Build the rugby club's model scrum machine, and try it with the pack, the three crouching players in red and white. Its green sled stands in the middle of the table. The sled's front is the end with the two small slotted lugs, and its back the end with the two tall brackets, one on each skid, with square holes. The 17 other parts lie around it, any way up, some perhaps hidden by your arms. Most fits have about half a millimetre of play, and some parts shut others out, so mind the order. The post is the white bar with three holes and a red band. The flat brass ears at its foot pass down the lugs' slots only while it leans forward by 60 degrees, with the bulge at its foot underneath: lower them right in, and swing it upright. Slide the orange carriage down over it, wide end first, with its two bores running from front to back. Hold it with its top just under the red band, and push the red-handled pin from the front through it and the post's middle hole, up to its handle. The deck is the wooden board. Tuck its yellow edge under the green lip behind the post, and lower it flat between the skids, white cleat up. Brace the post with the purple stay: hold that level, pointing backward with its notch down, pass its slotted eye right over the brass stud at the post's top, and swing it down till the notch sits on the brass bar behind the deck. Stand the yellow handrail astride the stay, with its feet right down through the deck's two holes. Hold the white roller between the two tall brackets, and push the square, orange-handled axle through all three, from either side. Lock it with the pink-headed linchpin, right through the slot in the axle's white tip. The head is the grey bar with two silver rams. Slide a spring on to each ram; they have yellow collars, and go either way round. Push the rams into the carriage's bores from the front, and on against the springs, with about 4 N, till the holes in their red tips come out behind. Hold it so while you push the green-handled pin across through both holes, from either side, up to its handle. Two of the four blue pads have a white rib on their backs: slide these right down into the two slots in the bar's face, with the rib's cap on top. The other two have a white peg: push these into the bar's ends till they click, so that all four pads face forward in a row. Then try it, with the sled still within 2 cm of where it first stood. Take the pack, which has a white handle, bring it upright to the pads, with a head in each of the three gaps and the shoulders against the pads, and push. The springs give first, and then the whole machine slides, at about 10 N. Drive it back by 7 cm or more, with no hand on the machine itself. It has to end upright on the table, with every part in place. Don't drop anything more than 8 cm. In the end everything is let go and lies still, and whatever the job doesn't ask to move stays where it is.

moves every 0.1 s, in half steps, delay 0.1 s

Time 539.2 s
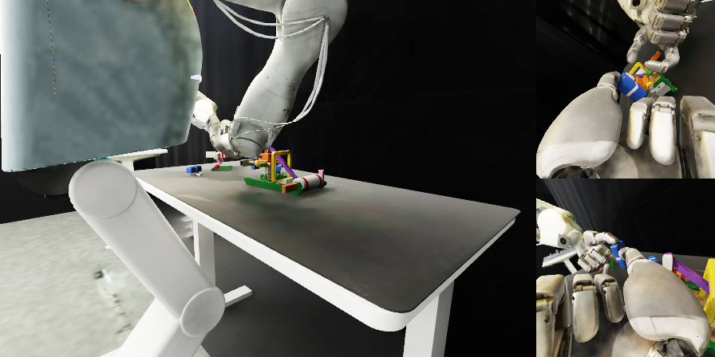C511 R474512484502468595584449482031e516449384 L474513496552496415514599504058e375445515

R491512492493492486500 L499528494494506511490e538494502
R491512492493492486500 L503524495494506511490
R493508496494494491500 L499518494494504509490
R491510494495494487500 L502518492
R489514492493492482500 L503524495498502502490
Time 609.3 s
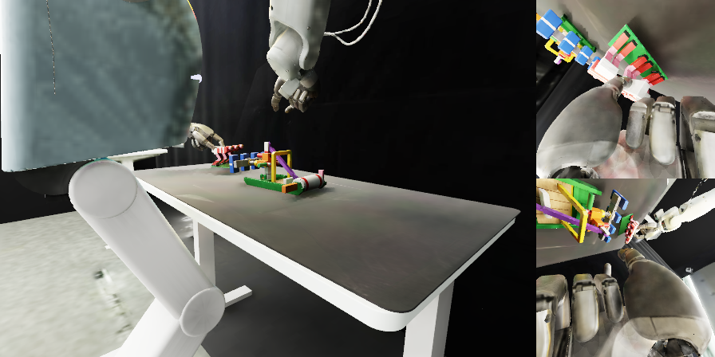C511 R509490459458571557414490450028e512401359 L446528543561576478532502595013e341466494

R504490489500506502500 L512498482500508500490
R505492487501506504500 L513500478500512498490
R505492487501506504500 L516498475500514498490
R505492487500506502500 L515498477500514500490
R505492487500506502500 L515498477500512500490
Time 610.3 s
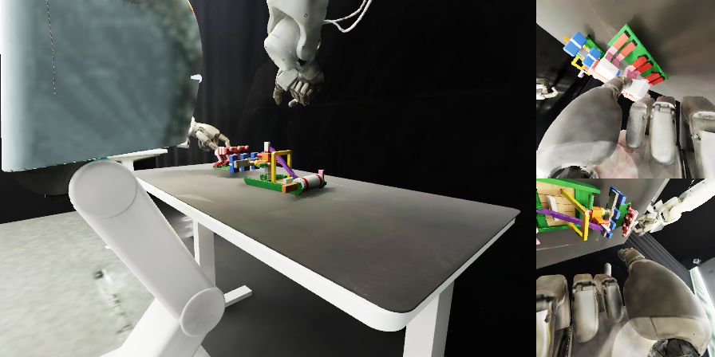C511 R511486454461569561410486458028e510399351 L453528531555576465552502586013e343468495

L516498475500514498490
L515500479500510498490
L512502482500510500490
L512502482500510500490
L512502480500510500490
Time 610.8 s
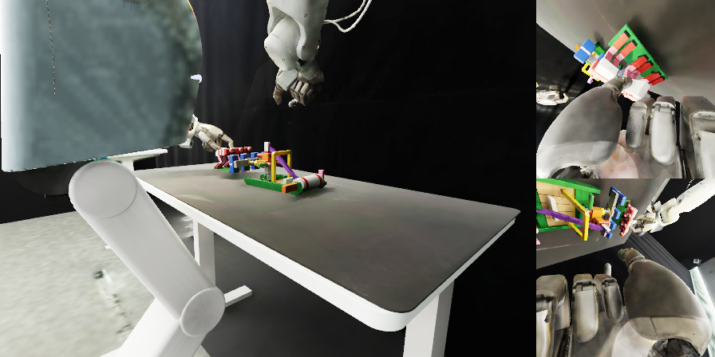C511 R511486454461569561410486458028e510399351 L456529525550576459561502579013e346470496

L512502482500508500490
L511500486500508498490
L509500486500508498490
L509500488500506500490
L508500489500506500490
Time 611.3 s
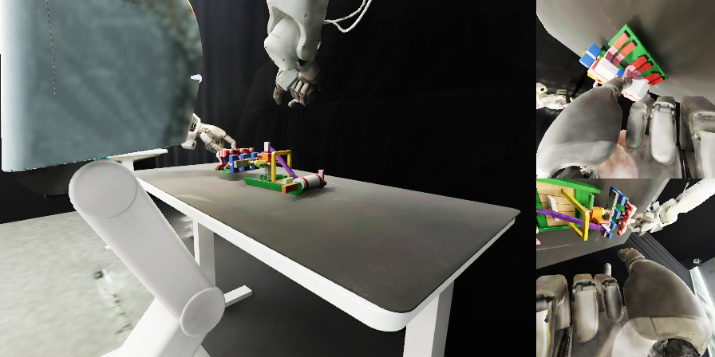C511 R511486454461569561410486458028e510399351 L458529522547576455566503575013e347471496

L508500489
L506500491500504498490
L503504495
L503506496
L503506496
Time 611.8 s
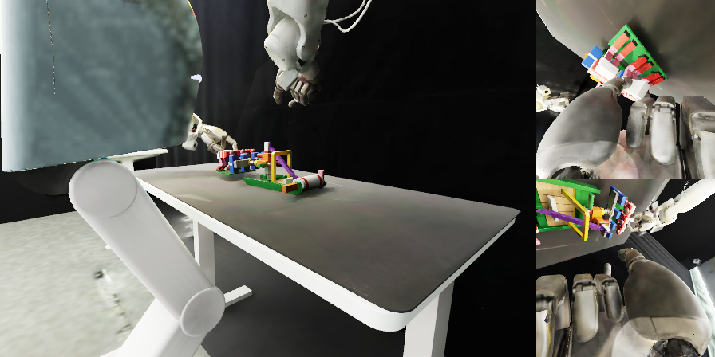C511 R511486454461569561410486458028e510400351 L459530520546576454569502573013e348472496

L505504497500502500490
L505504497
Re504508493 L503504496
Re504508493 L503506496
L503506496
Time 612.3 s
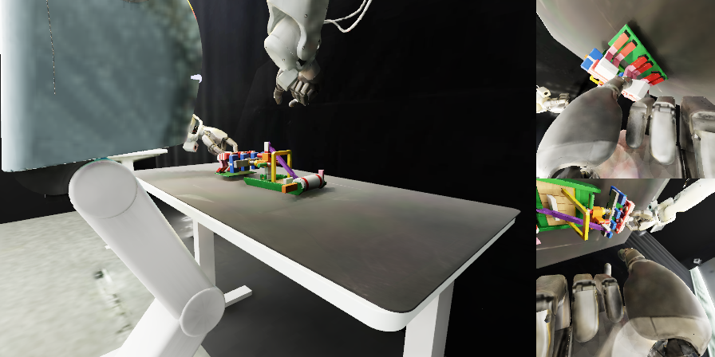C511 R511486454461569561410486458028e510400350 L460532519546576454569503572013e349473495

L503506496
L503506496500502498490
L505504497
L505502497
hold
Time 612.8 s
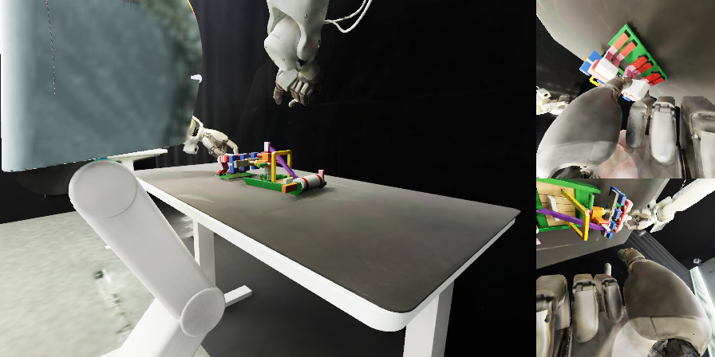C511 R511486454461569561410486458028e510400350 L460534518546576453570502572013e350474495

hold
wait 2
L502502498
L505504497
L505504497
L505504497
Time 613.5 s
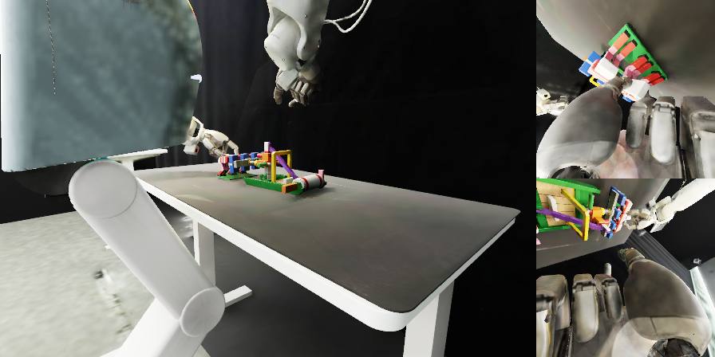C511 R511486454461569561410486458028e510400350 L461534518546576453570502572013e351475495

L505504497
L507504497
L507502495
L505500495
L505502495
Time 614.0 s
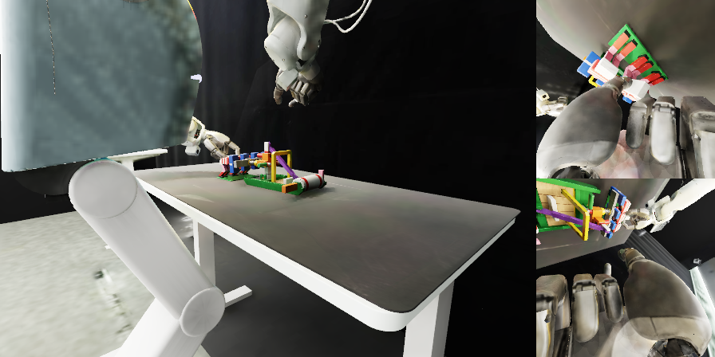C511 R511486454461569561410486458028e510400350 L462535517546576453570502572013e352476494

L505502495
L505502495
L505502495
L506500493
L506500493
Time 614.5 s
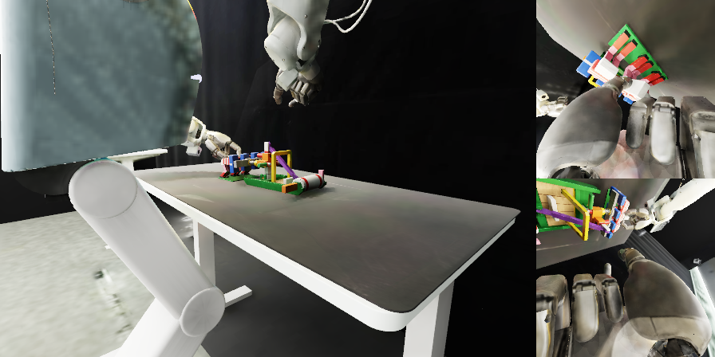C511 R511486454461569561410486458028e510400350 L464535516546575453570502572013e352477494

L505502495
L505502495
L505500495
L506500493
L506502493
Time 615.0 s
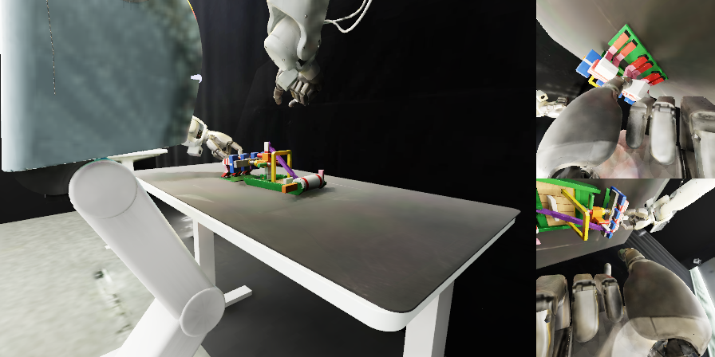C511 R511486454461569561410486458028e510400350 L465535514546575453570502572013e353477494

L505502495
hold
hold
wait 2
L501500496
L503500495
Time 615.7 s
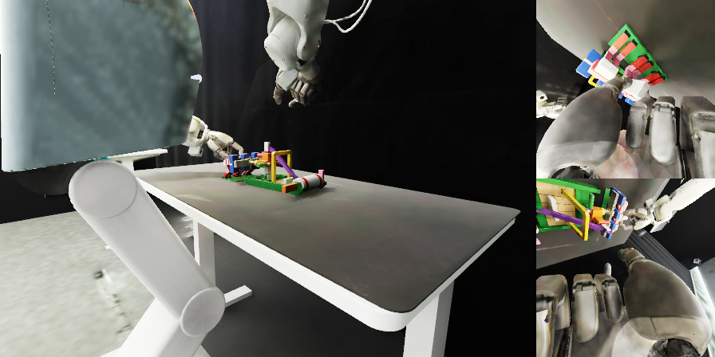C511 R511486454461569561410486458028e510400350 L466535514546575454569502572013e353478494

L506500493
L508500489
L508500489
L508500489
L508500489
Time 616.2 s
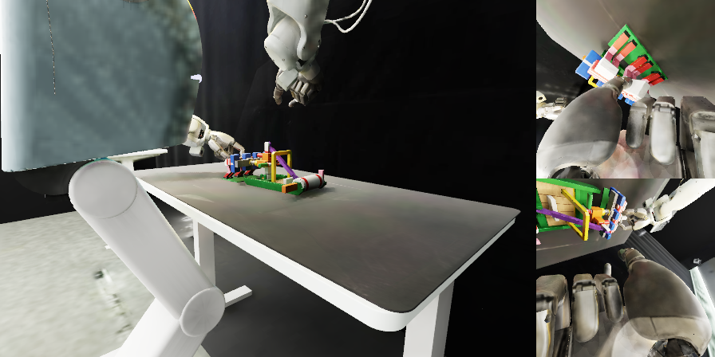C511 R511486454461569561410486458028e510400350 L467536512546576454569502572013e354479493

L508500489
L508500489
L508500489
L508500489
L509500488
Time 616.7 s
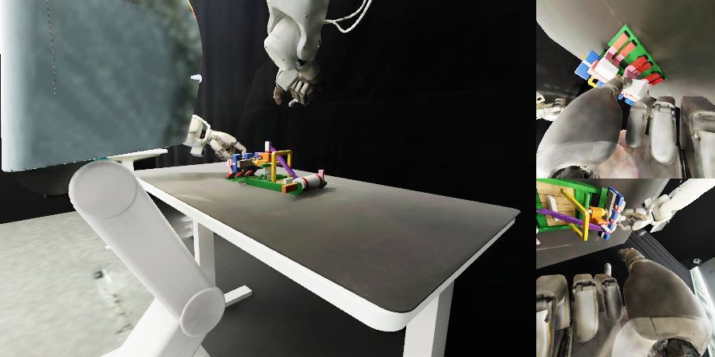C511 R511486454461569561410486458028e510400350 L469536511546576454569501572013e355479493

L509498488
L509498488
L509500486
L512500484
L512500484
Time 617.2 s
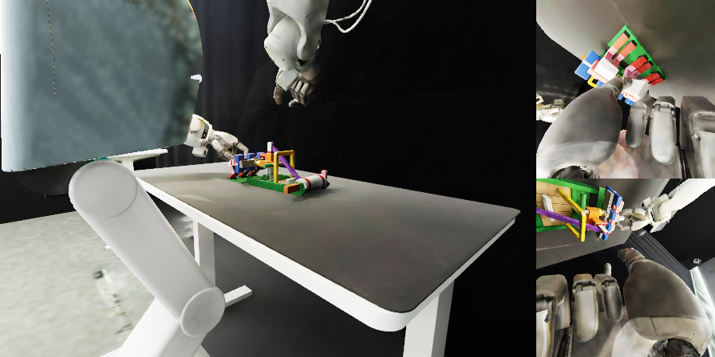C511 R511486454461569561410486458028e510400350 L472536509546576454569501572013e356481493

L512500484
L514498482
L514498481
L514500481
L516500481
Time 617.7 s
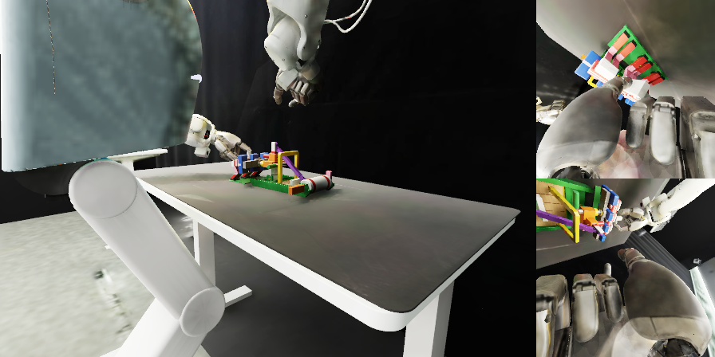C511 R511486454461569561410486458028e510400350 L475536506546576454569502572013e358482492

L517498479
L517498479
L512500484
L511500486
L512498484
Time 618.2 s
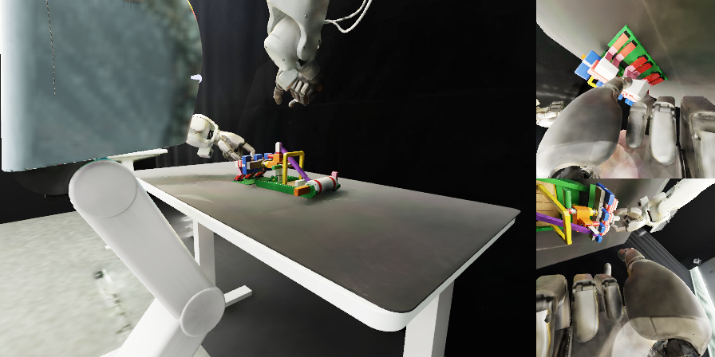C511 R511486454461569561410486458028e510400350 L478536502546576454569501572013e360484491

L512498484
L509498488
L509498488
L509500488
L509500486
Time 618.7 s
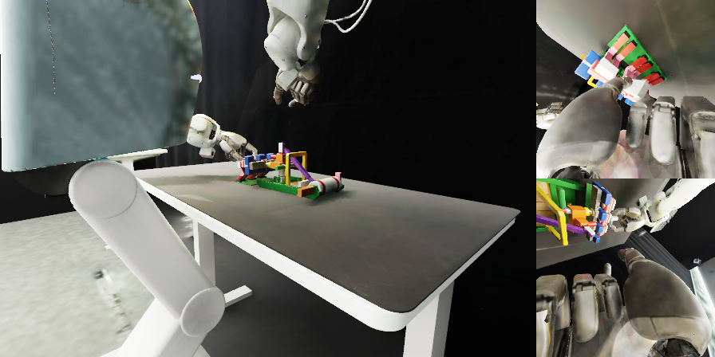C511 R511486454461569561410486458028e510400350 L480536500546576454569502572013e361485491

L509498488
L508498489
L506498491
L504498491
L506498489
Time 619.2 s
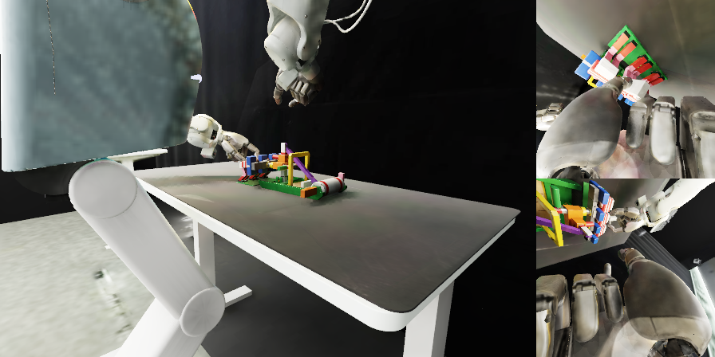C511 R511486454461569561410486458028e510400350 L482536499546576454569502572013e363486490

L508498489
L508500489
L506500489
L504498491
L506498491
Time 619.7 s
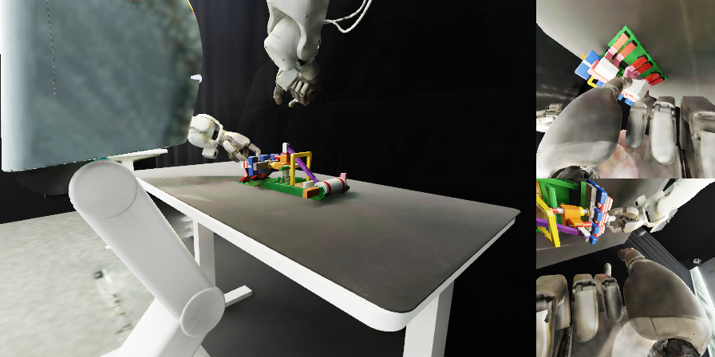C511 R511486454461569561410486458028e510400350 L483536497546576454569502572013e364486490

L506498489
L506498489
L506498491
L504498493
L501498494
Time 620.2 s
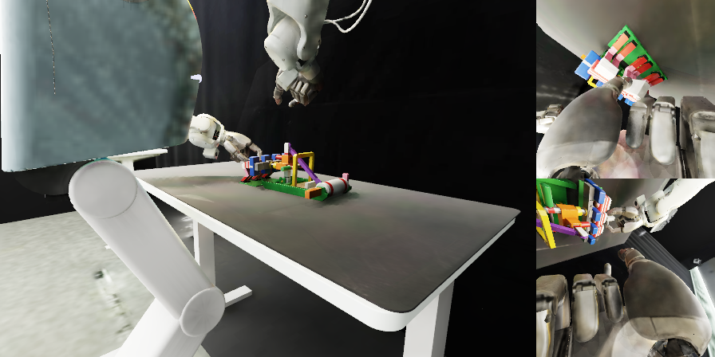C511 R511486454461569561410486458028e510400350 L484536496546576454569502572013e364487490

L501498496
L501498496
L501498494
L501498494
L501498496
L501498496
L498498498
L498498502
L495498503
L495498503
L495498503
L495498503
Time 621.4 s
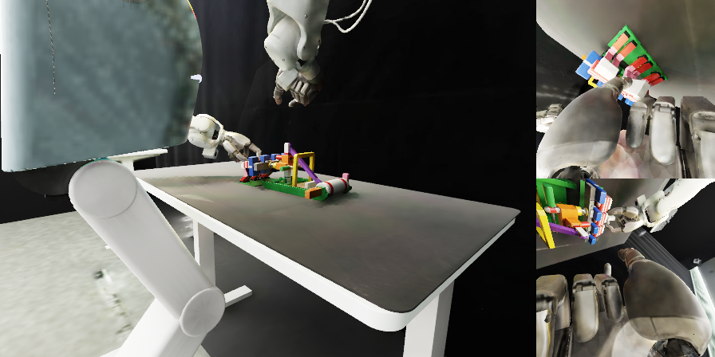C511 R511486454461569561410486458028e510400350 L483536496546576454570502572013e364486490

L495498505
L495498503
L495500503
L495500503
L495500505
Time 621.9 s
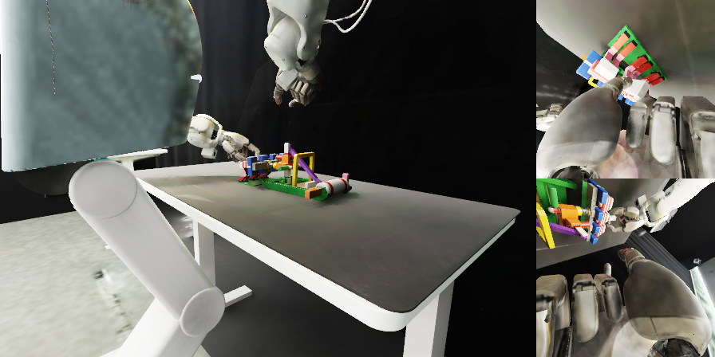C511 R511486454461569561410486458028e510400350 L482536498546576454570502572013e363486490

L495500505
L498498502
hold
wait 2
L500500500500500500515
L500500500500500500515
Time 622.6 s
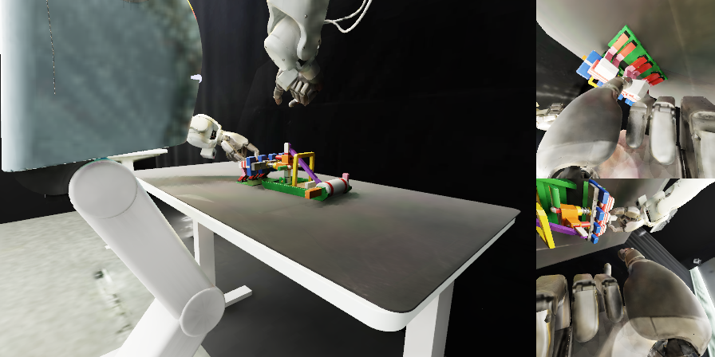C511 R511486454461569561410486458028e510400350 L481536498546576453570502572013e362485490

L500500500500500500513
hold
hold
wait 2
L497498504
L497494504
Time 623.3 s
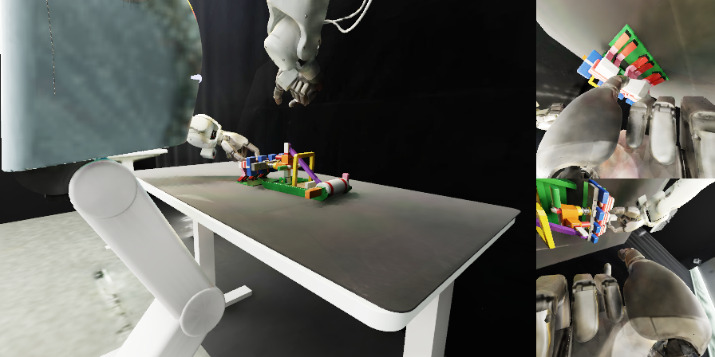C511 R511486454461569561410486458028e510400350 L481535498546576453570502572023e362485490

L498496502
L497496504
L495494505
L495494505
L495496503
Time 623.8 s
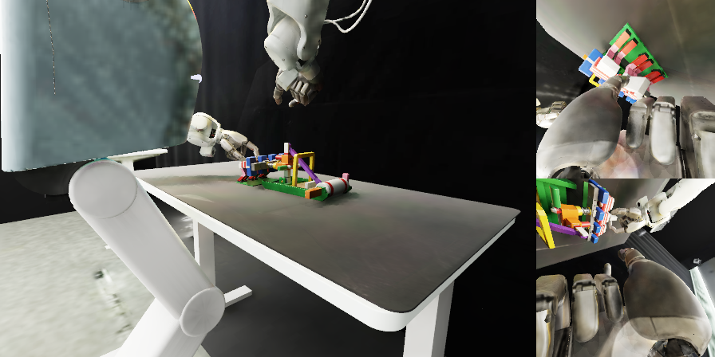C511 R511486454461569561410486458028e510400350 L480534499546576453570502572023e361484491

L498496502
L497496504
L497494504
L497494504
L495494505
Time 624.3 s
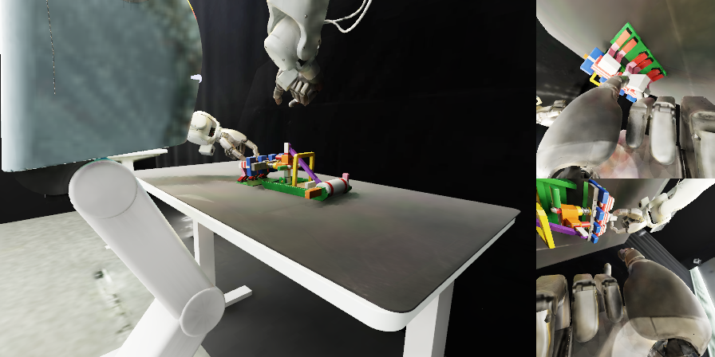C511 R511486454461569561410486458028e510400350 L480533500546576453570502572023e360484491

L495494505
L495494503
hold
L497498504
L497496504
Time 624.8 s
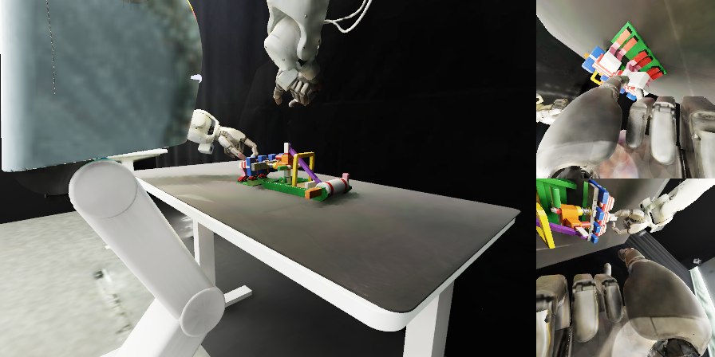C511 R511486454461569561410486458029e510400350 L479531501546576453570502572023e359483492

L497494504
L495494503
L495494505
L497494505
L498496502
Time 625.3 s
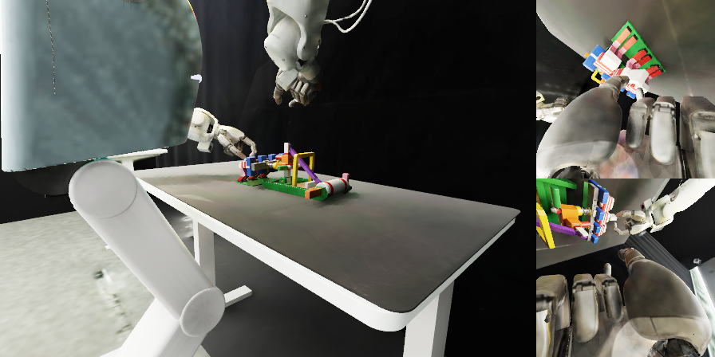C511 R511486454461569561410486458029e510400350 L478530502546576453570502572023e358482493

hold
hold
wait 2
L492462509
L485422515
L481412521
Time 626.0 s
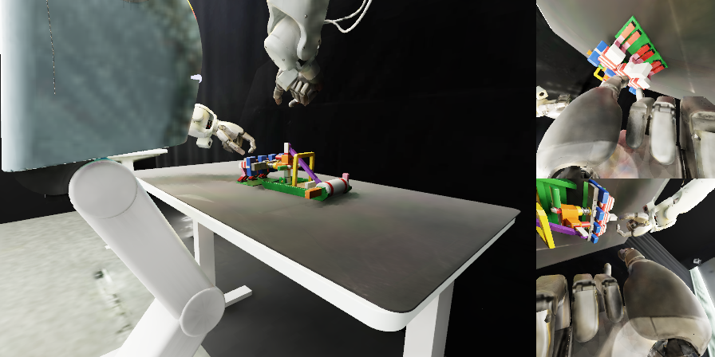C511 R511486454461569561410486458029e510400350 L477524503546575453570502572023e357480494

L482414519
L490454510
L497490504
hold
hold
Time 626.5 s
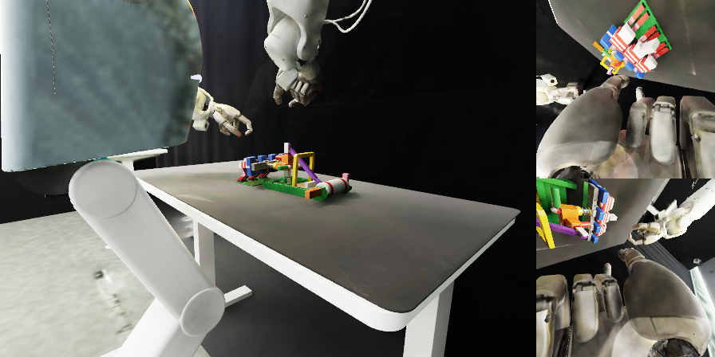C511 R511486454461569561410486458029e510400350 L474510506546576453570502572023e352474497

hold
hold
hold
hold
hold
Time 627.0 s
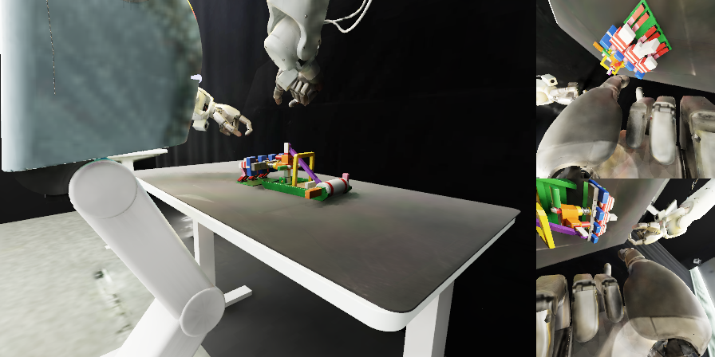C511 R511486454461569561410486458029e510400350 L474510506546576453570502572023e352474497

hold
hold
hold
hold
hold
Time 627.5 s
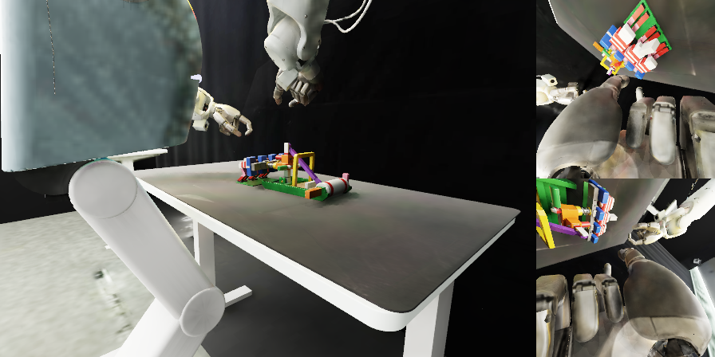C511 R511486454461569561410486458029e510400350 L474510506546576453570502572023e352474497

done
